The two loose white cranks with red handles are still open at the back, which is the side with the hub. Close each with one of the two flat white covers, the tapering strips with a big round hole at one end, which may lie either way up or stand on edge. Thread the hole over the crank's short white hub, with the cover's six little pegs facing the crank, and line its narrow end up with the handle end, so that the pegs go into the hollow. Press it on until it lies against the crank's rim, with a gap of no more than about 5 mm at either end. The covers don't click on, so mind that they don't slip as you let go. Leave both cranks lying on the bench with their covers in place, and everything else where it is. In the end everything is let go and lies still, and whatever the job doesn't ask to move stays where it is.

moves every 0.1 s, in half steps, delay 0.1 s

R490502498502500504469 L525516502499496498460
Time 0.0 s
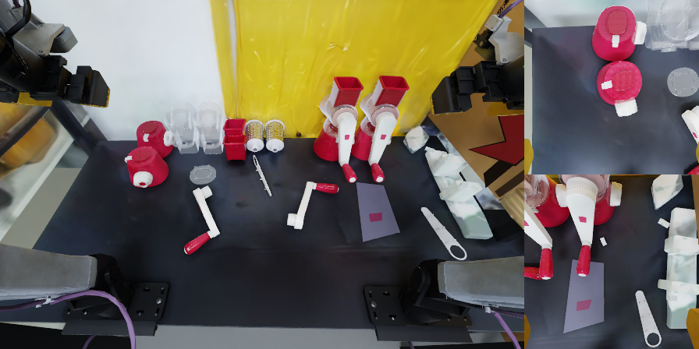C552 R590569341499590544600501500093 L412568345499589546600501499093

R480504498502500506469 L551530507499494498460
R472506497506500508484 L566538507499492498465
R463502496509500511500 L563530505506484499485
R459496496512502512500 L558522508511478500492
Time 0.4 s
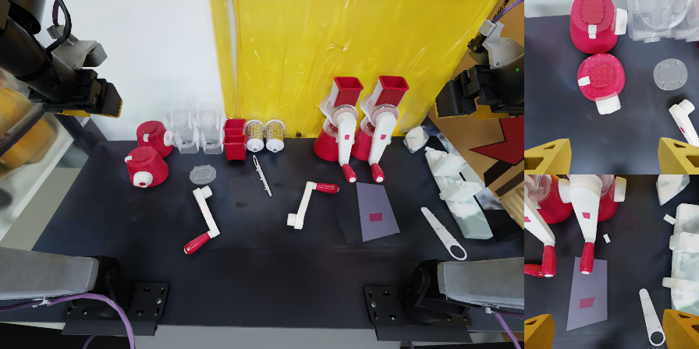C552 R588571340498590543600502500063 L422576346502591541600499496044

R455494497515502515500 L560522509513476499500
R463494501512502512500 L535510511511478500500
R465496500511504515500 L536512513511478500500
R462496503513502514500 L541516515511476500500
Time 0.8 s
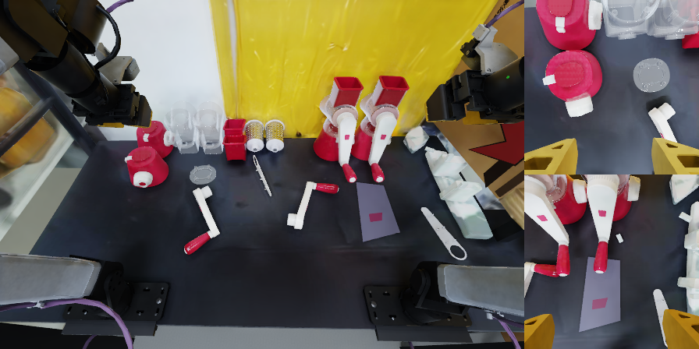C552 R583571339494589546600507500063 L433581346501591541600498500040

R454500500513502516500 L558530514508478499500
R463496501513502514500 L540522511508482499500
R464492502513502514500 L538524517506478499500
R462494503513502516500 L544530520506478499500
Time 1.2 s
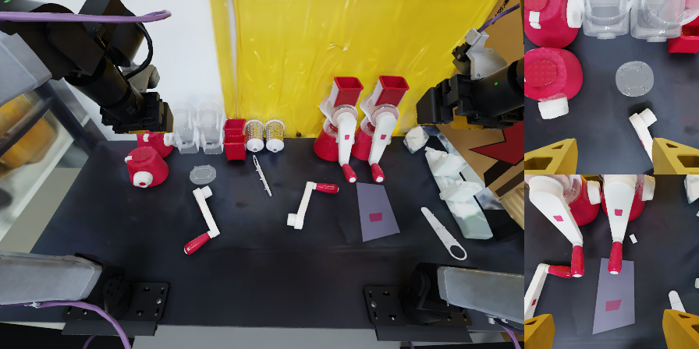C552 R578573338490587548599511499063 L442585346501590543600497505040

R454498500512502519500 L561542520504480500500
R463496501511502515500 L544534516503482501500
R464492502513502514500 L540530518504480500500
R462494503513502516500 L545530520506480499500
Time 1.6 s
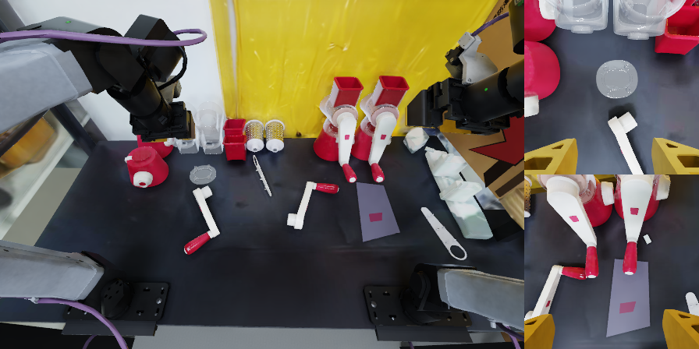C552 R573574337486585550599517499063 L452592347500591542599496510040

R454498500513502516500 L558540519506480499500
R464494502513502514500 L546534515505484502500
R465490504513502514500 L544532516505482502500
R466492506513504516500 L546532517505480502500
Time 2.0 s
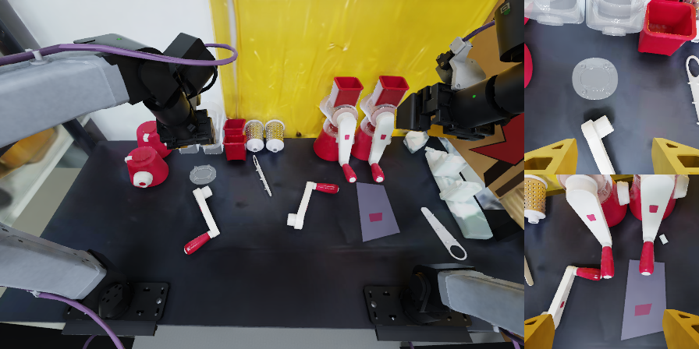C552 R568575336482583553598522500063 L461597348499591542599495514040

R457496501512502517500 L558540519504480500500
R468494501511502515500 L545528518504484500500
R468490503513504514500 L546520522508482499500
R467492505513504516500 L554516525510482498500
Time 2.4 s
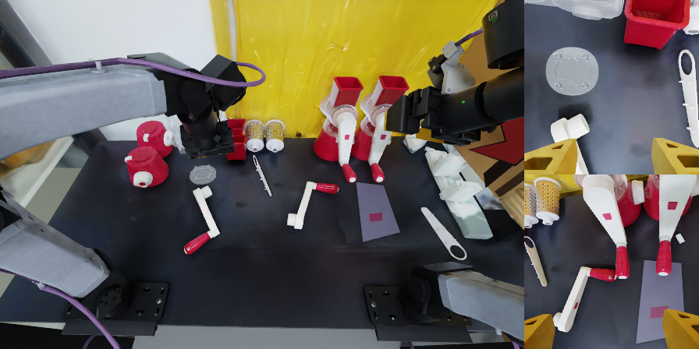C552 R563576336477581555596527500063 L470605349497592539598495519040

R458496503513502516500 L568524527510482498500
R469492504513504514500 L553516523510486498500
R470490506513504514500 L551516522510484498500
R470490506513506514500 L556516524510482498500
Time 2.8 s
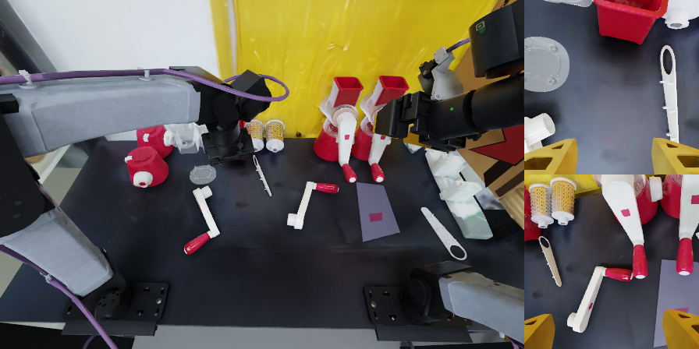C552 R558577335472578556594533501063 L480611349496592539597494523040

R465494504514504513500 L566522526510482498500
R474492505514506512500 L554520520509486501500
R480490509514506512500 L540516518507486501500
R485486511513508510500 L533506521509486501500
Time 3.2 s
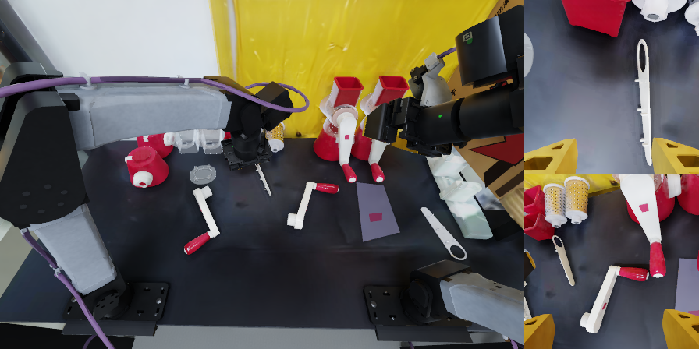C552 R553578334468575558592538502063 L489616351495592539596493528040

R484488509512506508500 L533506521509488501500
R486488508512506508500 L529508516508490503500
R488488507511506506500 L523508512506492504500
R492488508511506506500 L517504514506492504500
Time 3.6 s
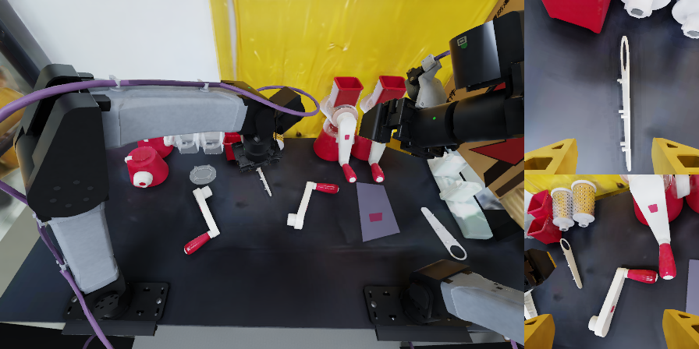C552 R550578334466573559591541502063 L495619352495592540594491532040

R492488508511504506500 L513502514506492504500
R495490509509504505500 L513500514506494504500
R492488508509504505500 L512502512506494504500
R490488507509504505500 L512504512507494506500
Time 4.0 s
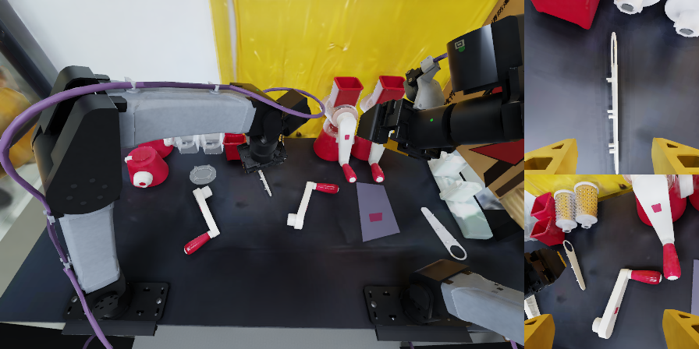C552 R549578334465572560591542502063 L497620353495592540594490534040

R492490508511504504500 L507502512507494506500
R497490508510504502500 L505498511507496506500
R501490508510504502500 L500494511507496506500
R501486508510502502500 L498492512507496506500
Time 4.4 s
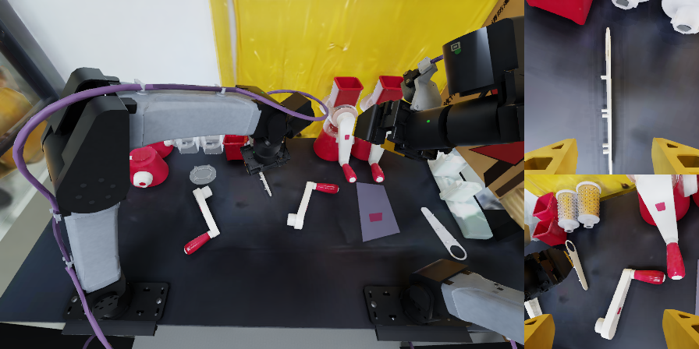C552 R548578334465572560590543502063 L499621353495592540593490534040

R499486507510502502500 L498494512507496506500
R501490506508502503500 L498494510505498507500
R500494504 L496498506502498506500
L494500502
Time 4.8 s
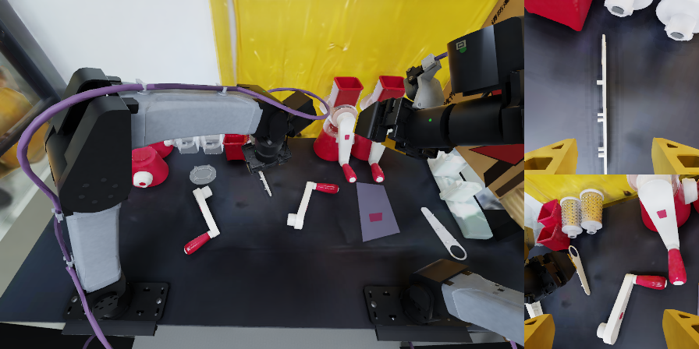C552 R548577334465569563590544502063 L499620354494591542593490535040

L493502499
L495502498
L494502496
L497502497
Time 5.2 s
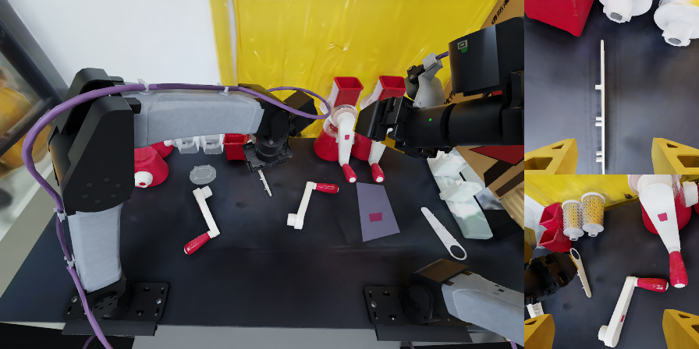C552 R548577335464568564590544503063 L499620355493590543593490535040

hold
hold
hold
hold
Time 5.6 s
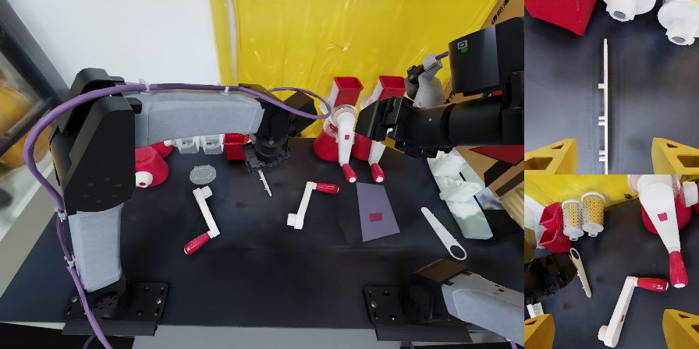C552 R548577335464568564590544503063 L499621354492590542593491536040

L503526488496500502500
L509554475493500503500
L508558473493500503500
L505572472489500505500
L504576479488500503500
L505568487490500502500
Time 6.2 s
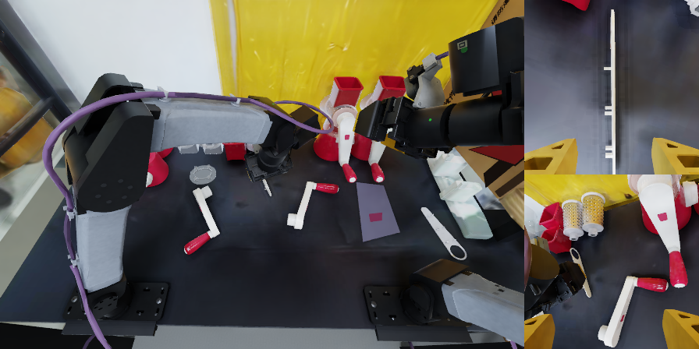C552 R548577335464568564590544503063 L500628351489592538593497536040

L505558487492500501500
L506544489493500499500
L506534489494500496500
L504526489494500496500
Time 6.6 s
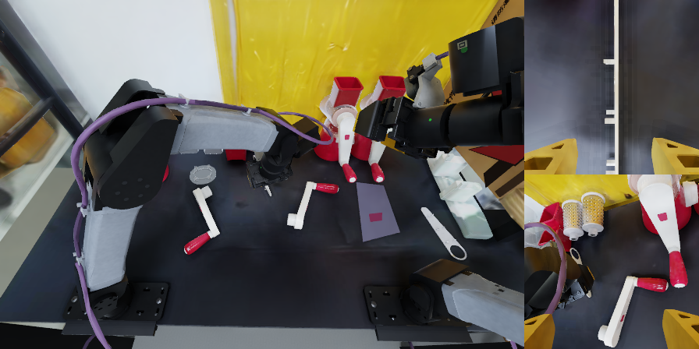C552 R548577335464568564590544503063 L500634351486592536593500536040

L502524488494500496500
L502522488494500496500
L502520488494502496500
L501520487495502498495
L501522487493502499495
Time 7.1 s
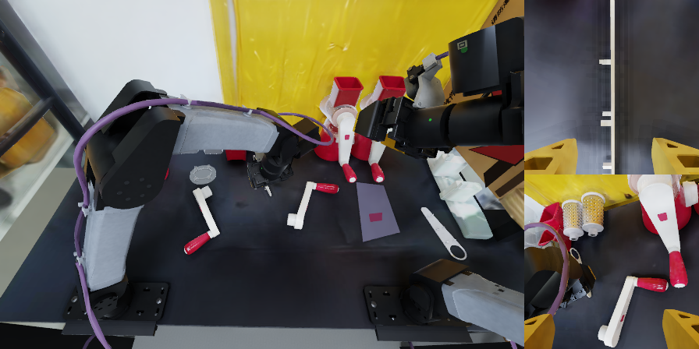C552 R548577335464568564590544503063 L500635351486592537593499536039

L502516488495502498492
L503510492495500498492
L502506495497500499492
L501502497499500498492
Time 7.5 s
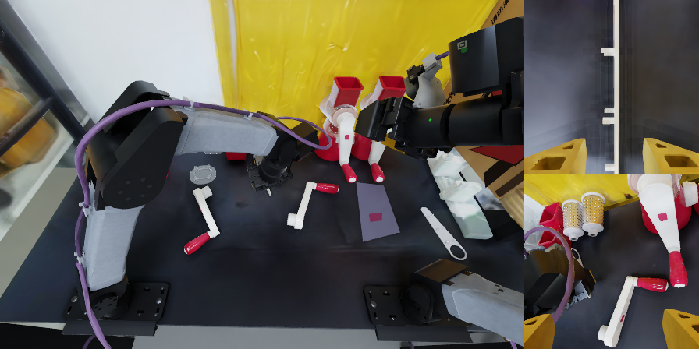C552 R548577335464568564590544503063 L500637350487593535593500536028

L502500499500500500492
L500500500500500500492
L501498502500500500492
L501498502500500500492
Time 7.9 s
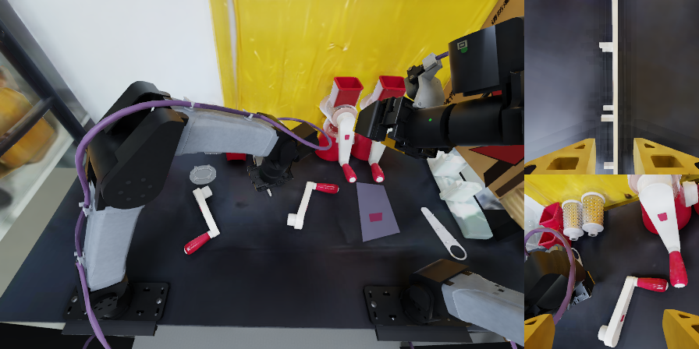C552 R548577335464568564590544503063 L500637349488593534593499536016

L501498502500500500494
L501498502500500500495
L501498502500500500495
L501498502500500500495
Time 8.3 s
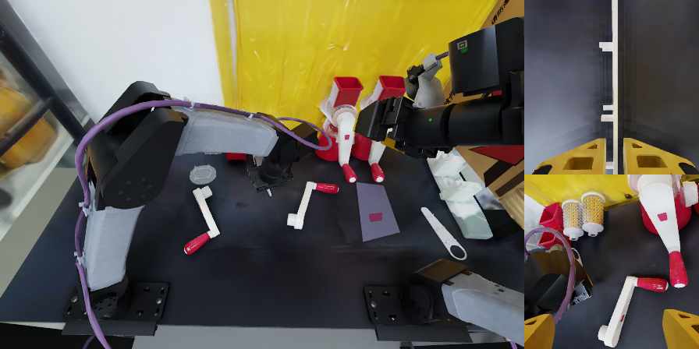C552 R548577335464568564590544503063 L500637349488593534593499536004

hold
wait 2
R488508497498500505500 L501468502505500496506
R476516495498500510500 L500436500509502490500
R470518496497500514500 L500422500510502489500
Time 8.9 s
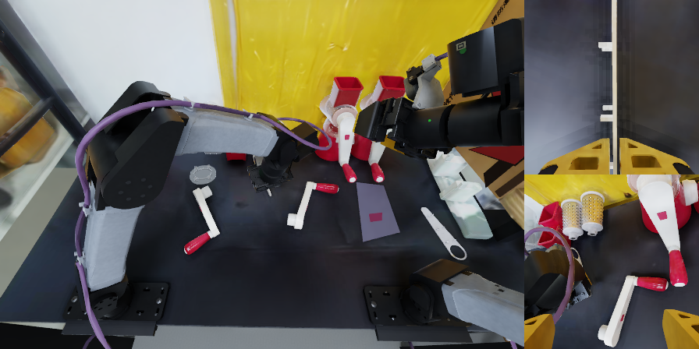C552 R548578334464569563589545502063 L500637349488593534593499536002

R458514498501500522500 L496402486510514483500
R449510502506502528500 L491390473506526478500
R437514501506502534500 L486406456501540478500
R431512501505502537500 L489428455499548478500
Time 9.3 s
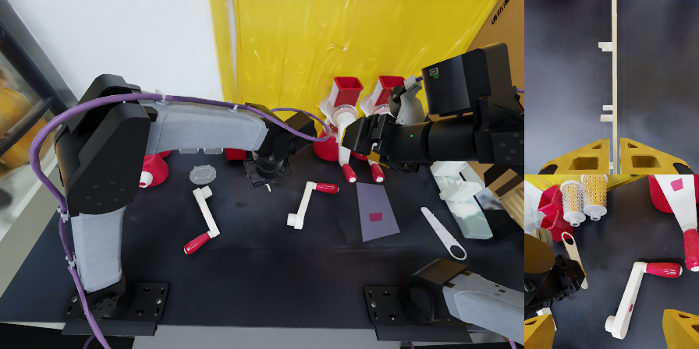C552 R543585332459570559586550500063 L499628347495593536595493531002

R431508506506504539500 L492450451498552479500
R429504507507504541500 L496460456499554478500
R429502507506506543500 L499458457502556475500
R430500508506506543500 L501450462505556472500
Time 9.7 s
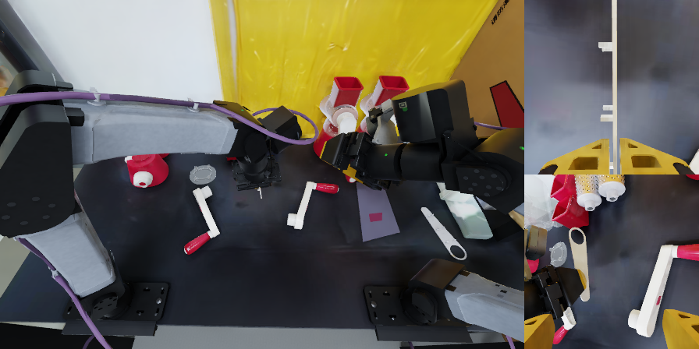C552 R533593329450566556579561498063 L496623338509595531599488509002

R430498508506506543500 L502446464509554470500
R430498508506506543500 L502448464511554469500
R428500509505504541500 L503452462513554468500
R429502511505506541500 L503452462514554468500
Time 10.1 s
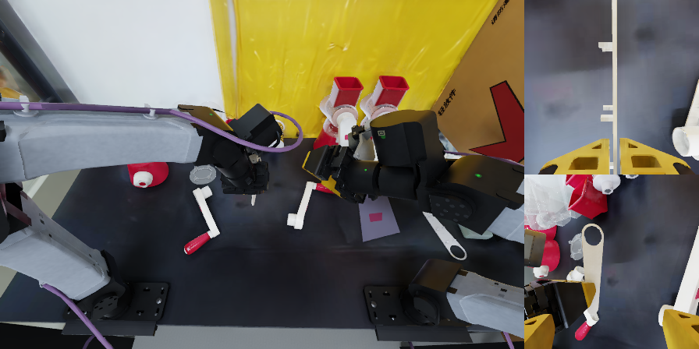C552 R524599327440559554568573496063 L494620331524593526597479486002

R448490516505506533500 L508458477514540472500
R452484516507506532500 L509456481514538472500
R455480517509506531500 L510460483515534474500
R455490511506504528500 L506462478515534474500
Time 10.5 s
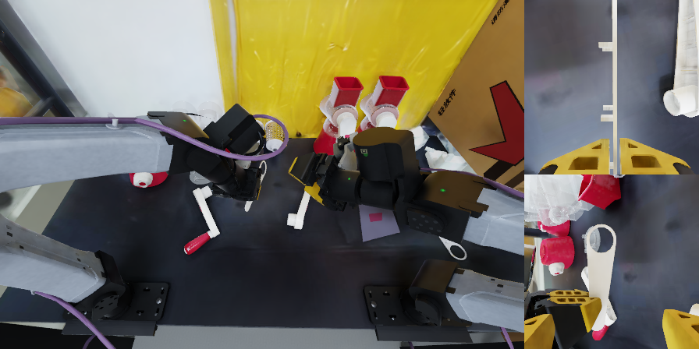C552 R516603327434552553558581493063 L492617326536591522590472468002

R465490511505504522500 L507462486516526476500
R471482513507506521500 L509462490516524476500
R472480512509504520500 L510464493515520478500
R473486509508504518500 L508466492515520478500
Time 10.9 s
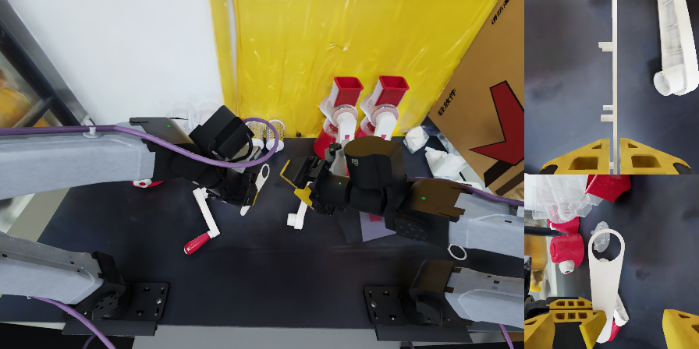C552 R512605327430548553552585492063 L492616323543588519585468457002

R475490508505504517500 L508466492515518478500
R475488508505504517500 L506466493515518478500
R475488508505504517500 L508466492515518478500
R477486508506504515500 L508466494515516478500
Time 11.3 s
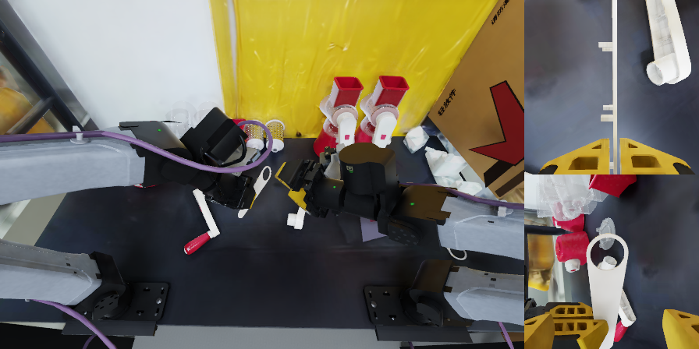C552 R509606327428545553548587491063 L491615320547587517580466451002

R483484507507504512500 L508468499514512481500
R489480509508504509500 L510470502512510482500
R491480510508504508500 L511470504510506483500
R493484509507502506500 L509472505511506484500
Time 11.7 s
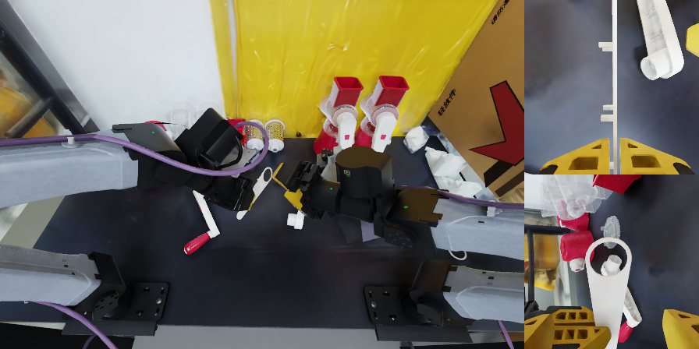C552 R508607326426542553545589491063 L491614319549585517578465448002

R493486509507502506500 L509472505511506484500
R494488507504502505500 L509474505510504487500
R495490504 L509482505507502491500
R498494501 L505494502
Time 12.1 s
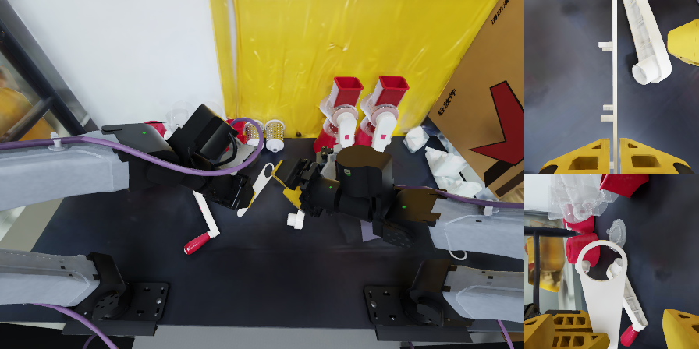C552 R507605327426540554543590493063 L492611320554582519575463445002

hold
hold
hold
hold
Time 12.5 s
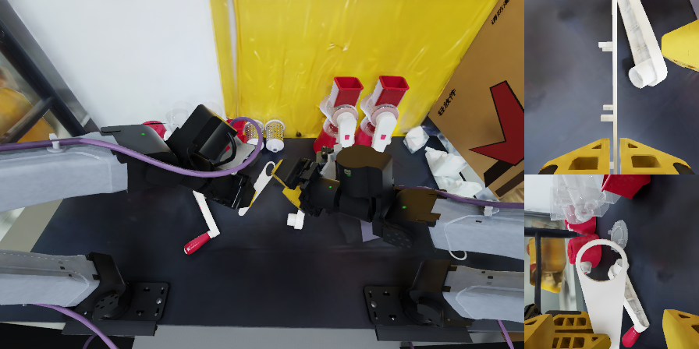C552 R507605327426539555542590493063 L492611320556581519574462444002

R486504508
R478508514502500499500
R471508519
R469494520506500504500
R470478522509500507500
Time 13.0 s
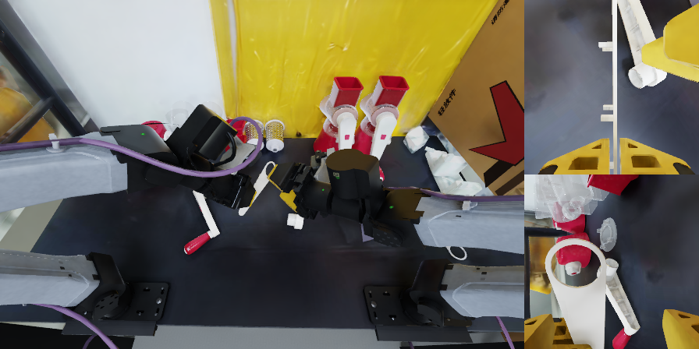C552 R505610328427543553546588491063 L492611320556581519574462444002

R472472521510500509500
R474472520509500507500
R476476519509500505500
R476480519509500505500
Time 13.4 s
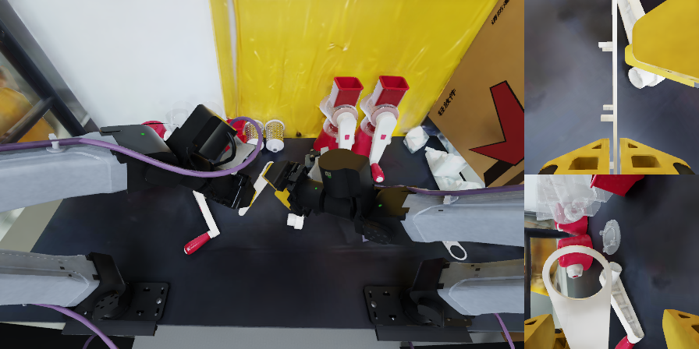C552 R502610330427542554545589492063 L492611320556581519574462444002

R478480516508500503500
R484480513506500504500
R488478512506500504500
R491480508506498504500
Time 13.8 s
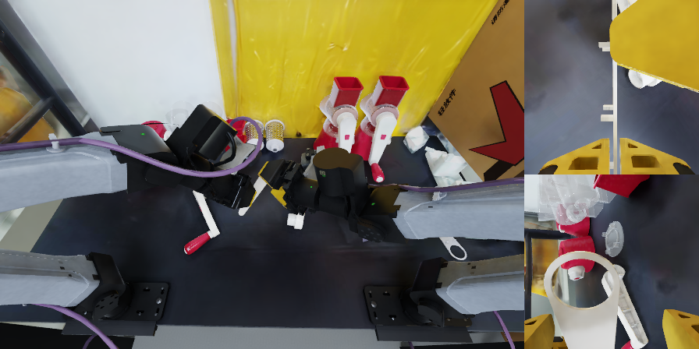C552 R500611331427541555544589493063 L492611320556581519574462444002

R491480508
R491482508
R492486508
R496492506
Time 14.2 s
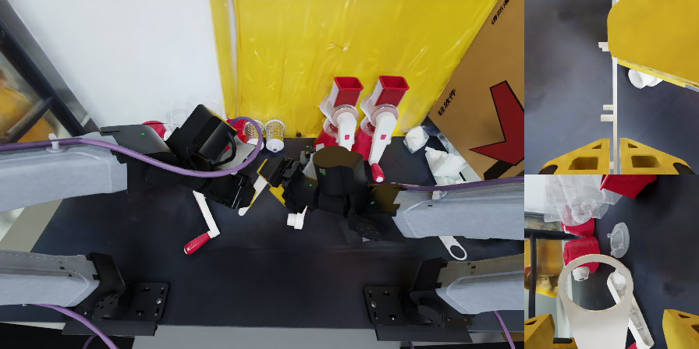C552 R500609332426539555543590494063 L492611320556581519574462444002

hold
hold
hold
R499498498500500500467 L500500500500500500490
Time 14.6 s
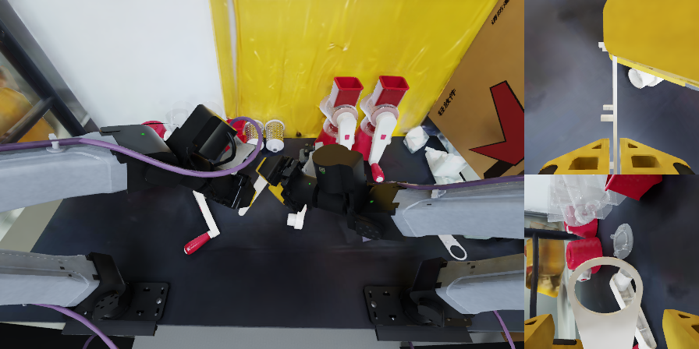C552 R499608332426538556543590495063 L492611320556581519574462444002

R499500498500500500467
R499500498500500500482
R500500500500500500494
R500500500500500500494
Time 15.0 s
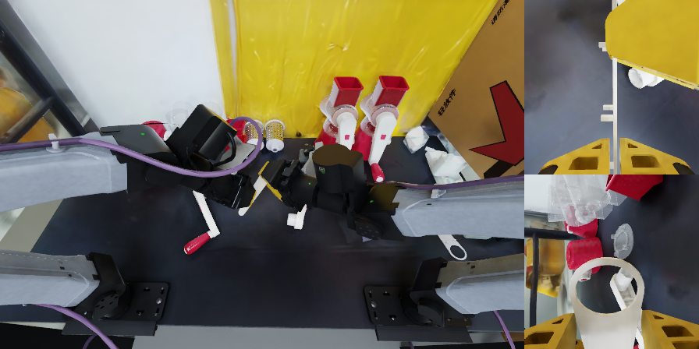C552 R499608332426538556543590496036 L492611320556581519574462444002

R500500500500500500494
R500500500500500500504 L500500500500500500532
L500500500500500500532
L500500500500500500522
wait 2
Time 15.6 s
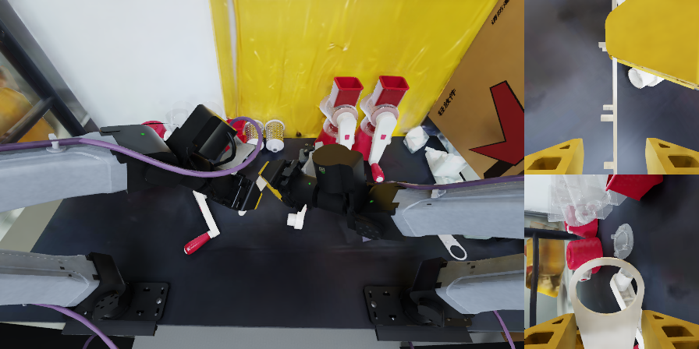C552 R499608332426538556543590496036 L492611320556581519574462444033

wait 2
L490488498500500500526
L482474494500500500526
L467466488500502504514
L455462482501504506500
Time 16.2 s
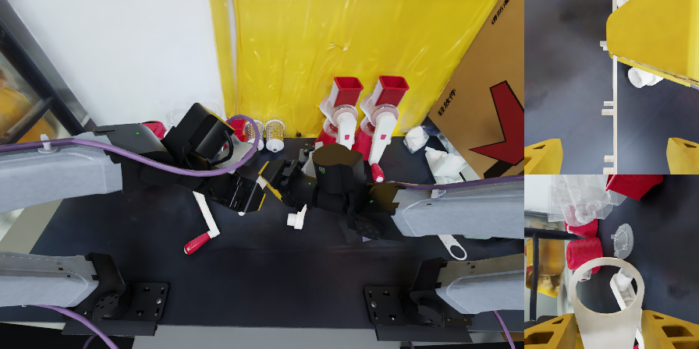C552 R499608332426538556543590496036 L491609320556580520574462445058

R495498504491490495500 L449474478501510513500
R491498510484480489500 L448490475503514518500
R488502514478470485500 L449508472503518523500
R490518507472460480500 L450518474504518524500
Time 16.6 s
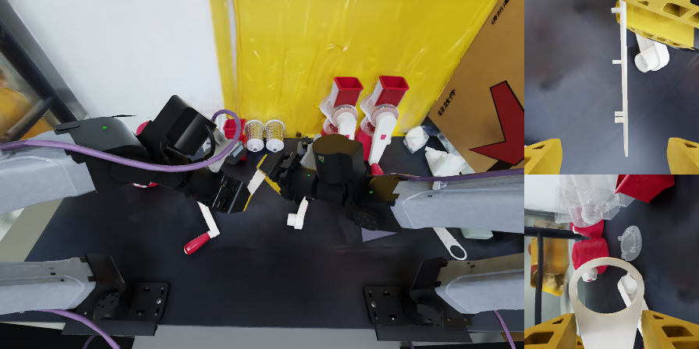C552 R498604336424537553542591497036 L484606317553582520574466442058

R491534493466454476500 L447526477505518526500
R492536486463448475500 L444534476506518528500
R491526480463446479500 L441542475505518533500
R495520478462446482500 L439544474505516533500
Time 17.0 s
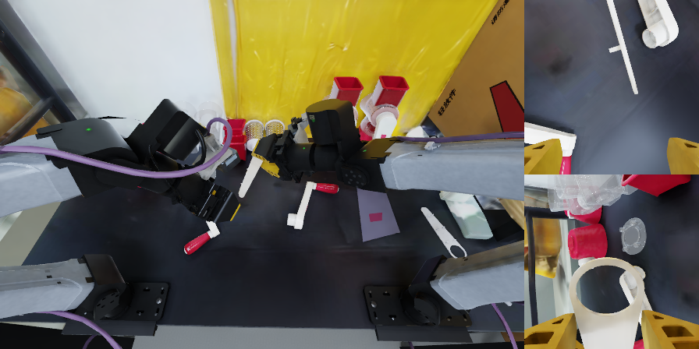C552 R495602342419547536549587497036 L478607314549585518572473436058

R496508476461444486500 L440542476505516533500
R497500473460444489500 L439542474504518531500
R500488470457444492500 L439540474503518532500
R501480467456444495500 L439540474503518532500
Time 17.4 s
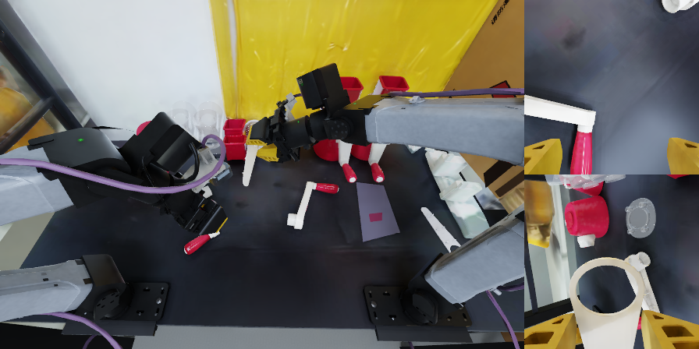C552 R491597346416552512553585501036 L472611310541590518569482430058

R505476461457448497500 L441538475503518532500
R510480457458454498500 L445536478502516530500
R512488451458460498500 L452532479501514528500
R515498450462472497500 L462526483499512522500
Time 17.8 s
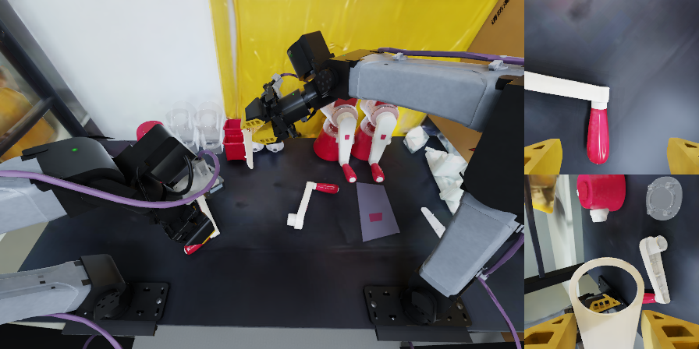C552 R489589349415552489551586506036 L466615308533593517566490425058

R515500454463476496500 L466522486498510520500
R515498459464480498500 L468520487499508518500
R513494468467482499500 L468520486499508518500
R513496470469484498500 L468520486499508518500
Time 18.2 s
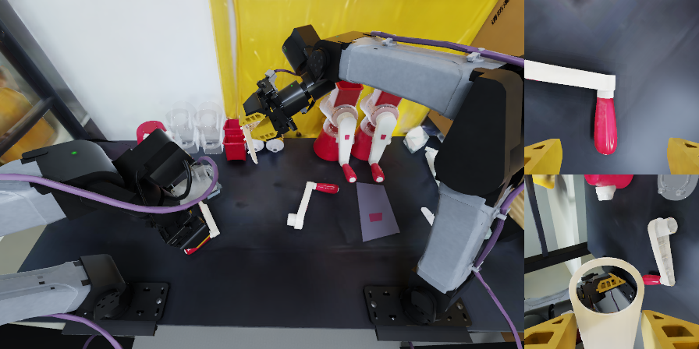C552 R488587348417550476550586506036 L463617307530594517564494423058

R513496468469486498500 L470520485497508519500
R511494469469486498500 L470520487497508519500
R511494469467486499500 L470520485496508517500
R513500470469490498500 L473518488498506516500
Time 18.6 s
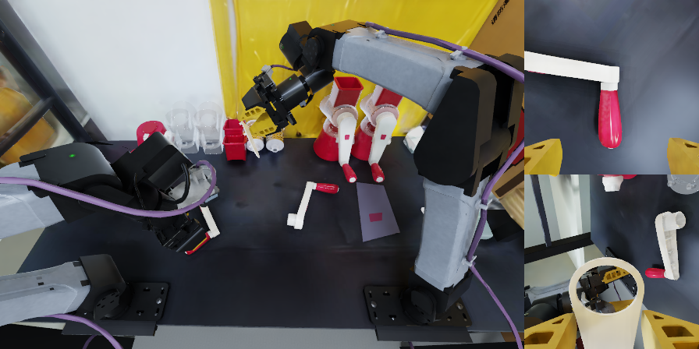C552 R488584349418548470548587508036 L461617306528595517562496422058

R517506469470494496500 L476516489497506514500
R516508467472496495500 L478514490497504512500
R514506472474498496500 L481514491497504512500
R511506476475498498500 L480514489497504512500
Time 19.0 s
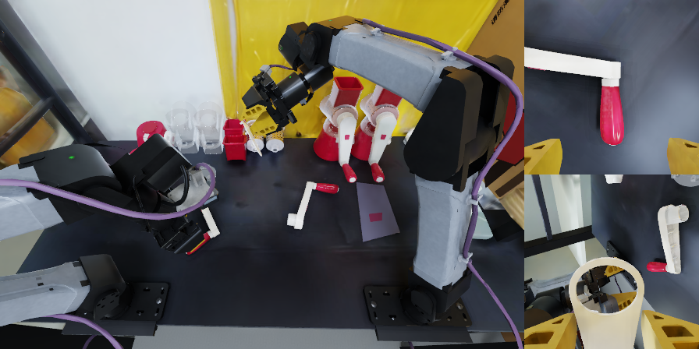C552 R488584348419547466548588507036 L461618306527595517562497421058

R509506476475498498500 L481514491497504512500
R510508478477500497500 L483512492496502511500
R507508482481500495500 L489508494497502508500
R507506486487500495500 L494506496
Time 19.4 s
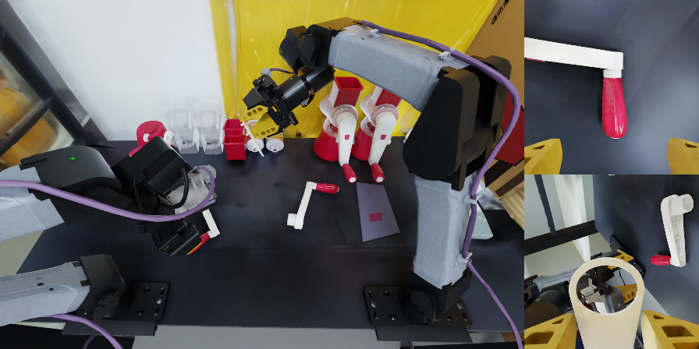C552 R489584346419545463547588503036 L459619305524596516561498421058

R506506489489500496500 L497504497
R504508494494500496500
R502506499
R500506500
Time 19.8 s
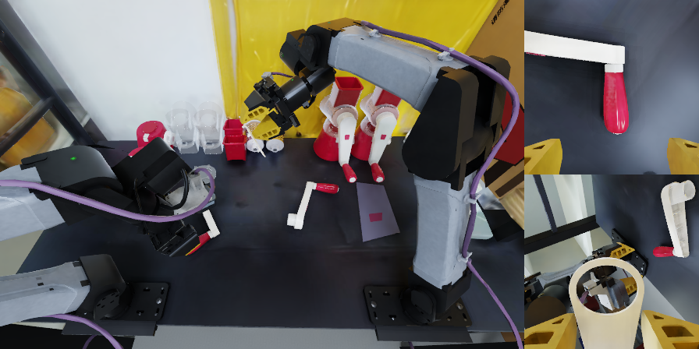C552 R490584345419544461548587498036 L458619304522596515561499420058

R501504502
hold
hold
L503526501
L503552501
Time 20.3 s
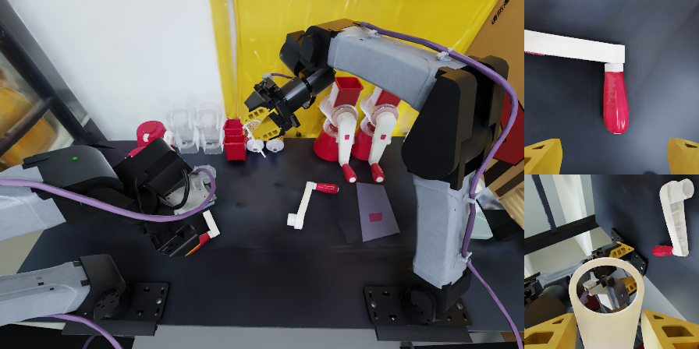C552 R490584345419544461549587498036 L458620304521597515561499420058

L506574504
L516574513504498494500
L526560519508498488500
L530548524512498486500
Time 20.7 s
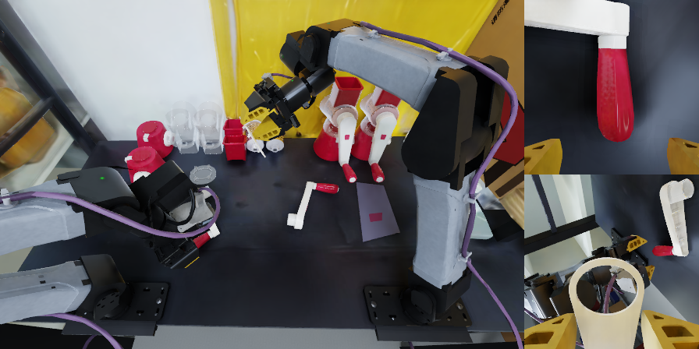C552 R490584345419544461549587498036 L455633301516598510561498421058

L530530524511498484500
L530520524512498486500
L527512521510498487500
L523512518508498488500
